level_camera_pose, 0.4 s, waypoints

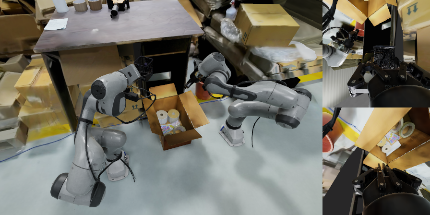R 172 778 860, -37 88 30, -56 4 -83, 12. L -102 542 720, 37 39 84, -91 0 40, 75. Camera 1195, 0 76 65, 100 0 0
R543695465463588530444504417012 L474636430537539584409500540075

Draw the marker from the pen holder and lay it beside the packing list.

R561673454468595504501505400024 L498657425555538575419500559035
